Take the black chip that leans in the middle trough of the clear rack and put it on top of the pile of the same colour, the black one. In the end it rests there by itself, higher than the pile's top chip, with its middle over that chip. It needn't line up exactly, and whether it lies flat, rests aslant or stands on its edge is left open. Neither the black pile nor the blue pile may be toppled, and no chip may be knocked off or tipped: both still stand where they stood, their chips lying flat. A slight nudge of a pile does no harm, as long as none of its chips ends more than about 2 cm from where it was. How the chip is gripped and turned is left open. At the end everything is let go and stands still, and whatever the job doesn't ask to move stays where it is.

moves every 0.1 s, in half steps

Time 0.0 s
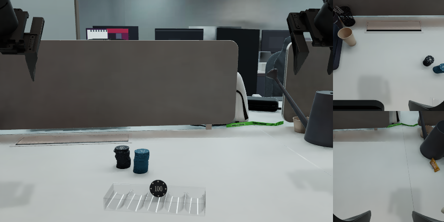C512 R579517430496567574600500505074 L427520408490568573599502512073

L524508503498514504494
L548516504493530507494
L582530507487552510491
L602546509482568514500
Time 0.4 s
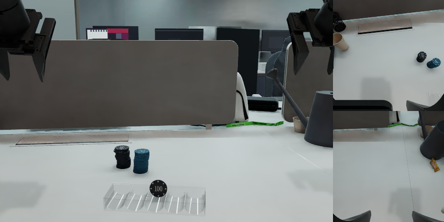C512 R579517430496567574600500505074 L434520408498568573600507496061

L614562511478578517491
L618570509476582517500
L614572507475582519491
L612570506478584517500
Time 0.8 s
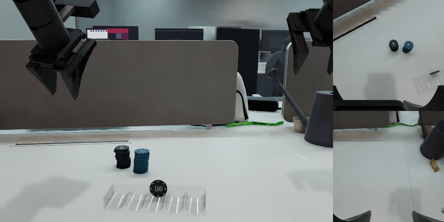C512 R579517430496567574600500505074 L451529410520577561589513455050

L610572508478584517491
L610574506478584517500
L608580506480586518491
L604582503480586518500
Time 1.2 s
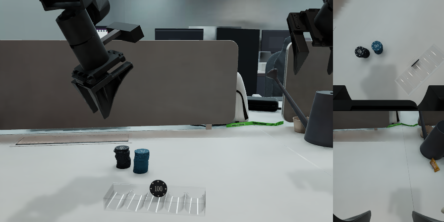C512 R579517430496567574600500505074 L467539412534585540560513421038

L599586501480586516492
L596590502480586516500
L589598499480586516491
L585604499480586516500
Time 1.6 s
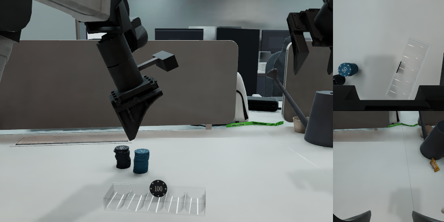C512 R579517430496567574600500505074 L479550414537591518526508404030

L563592494482572512500
L545578494487560508500
L525548495492538503500
L515528496496522501500
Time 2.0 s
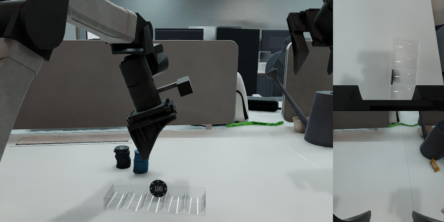C512 R579517430496567574600500505074 L486561416535594500494502400026

L509518493494512499500
L507518489494508501500
L507518489492506501500
L506520489492504501500
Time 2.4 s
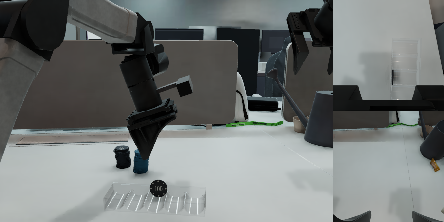C512 R579517430496567574600500505074 L486561416535594500491503400026

L505520491492502501500
L503516492
L501508494
L501502496
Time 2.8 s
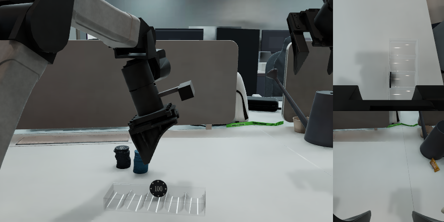C512 R579517430496567574600500505074 L487563415535594496490500401026

hold
hold
L511518495
L519532492500502500500
L520538488
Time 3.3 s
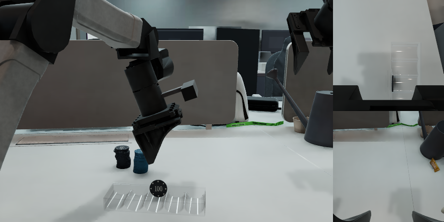C512 R579517430496567574600500505074 L490564416536593498488502401026

L510546481496500503500
L504546482493496505500
L502542486494496503500
L500538488496496503500
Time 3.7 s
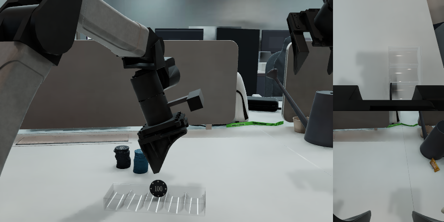C512 R579517430496567574600500505074 L492569415536593497486502401026

L498536488496496503500
L498532488496496503500
L498534488496496503500
L498534488496496503500
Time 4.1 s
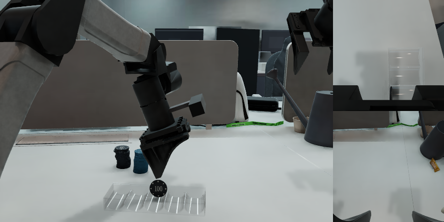C512 R579517430496567574600500505074 L493571414536593497486502401026

L496532487493494505500
L493526489493494505500
L493520491496494503500
L493516493498496504500
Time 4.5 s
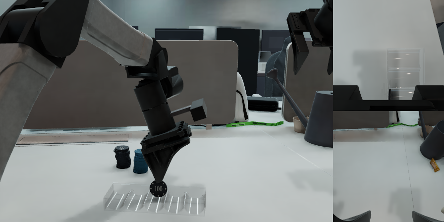C512 R579517430496567574600500505074 L494573414536593496487501401026

L493514493
L493514493
L493512493
L495508495
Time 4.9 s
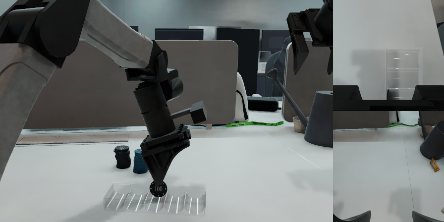C512 R579517430496567574600500505074 L493575413535593495488500401026

L496504499
hold
L498500504
hold
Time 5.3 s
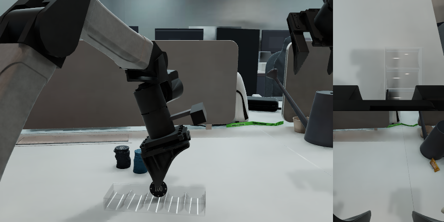C512 R579517430496567574600500505074 L493575413535594495488499401026

hold
hold
hold
L500500500500500500474
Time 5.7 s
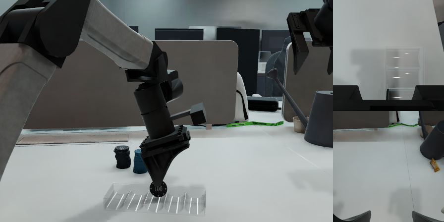C512 R579517430496567574600500505074 L493575413534594496488500401026

L500500500500500500474
L500498500500500500489
hold
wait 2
L501482492504500497500
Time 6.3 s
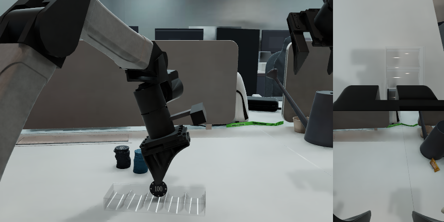C512 R579517430496567574600500505074 L493575413534594496488500401001

L502462486509500493500
L502436482513500490500
L504410484520500488500
L501398504526498489500
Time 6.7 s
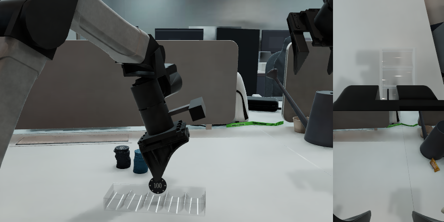C512 R579517430496567574600500505074 L493572410536593498488502401001

L494402517527496493500
L475418537530492500500
L463428554532490502500
L460428559534490502500
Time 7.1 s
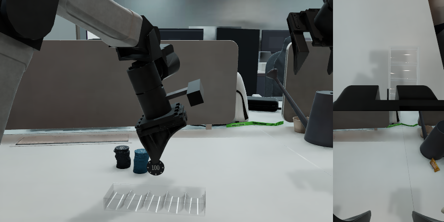C512 R579517430496567574600500505074 L491563413536593509489513401001

L452428572538490503500
L445426582540490503500
L448432576538492503500
L446436578540492505500
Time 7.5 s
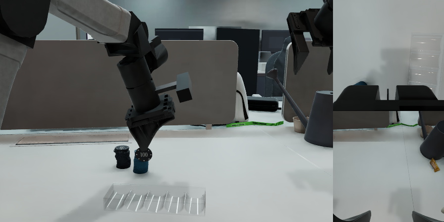C512 R579517430496567574600500505074 L485559422533592523495526404001

L445438580540494505500
L445442567535494507500
L439452567535494509500
L439460565533494508500
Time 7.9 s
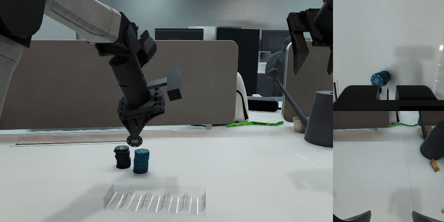C512 R579517430496567574600500505074 L479556435529587541499543410001

L440466557529494508500
L453470534521496507500
L460474529519498507500
L466476526517498506500
